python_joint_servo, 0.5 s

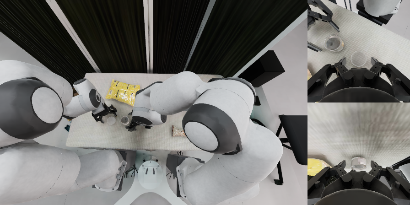R joints 13 30 38 -135 135 161 -44, 268 189 25, 2 71 -71, -100 3 0, 85. L joints 21 8 -2 -157 -11 141 129, 269 322 26, -35 -25 -90, -57 82 0, 85. Camera 96 4 849, 37 2 -93, 9 -100 1
right.servo_j([0.235, 0.528, 0.660, -2.362, 2.364, 2.816, -0.772])
right.gripper.move(0.085)
left.servo_j([0.365, 0.145, -0.038, -2.742, -0.185, 2.452, 2.245])
left.gripper.move(0.085)

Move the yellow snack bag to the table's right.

right.servo_j([-0.062, 0.254, 0.996, -2.511, 1.658, 3.007, 0.106])
left.servo_j([0.397, -0.082, -0.020, -2.684, -0.224, 2.230, 2.029])
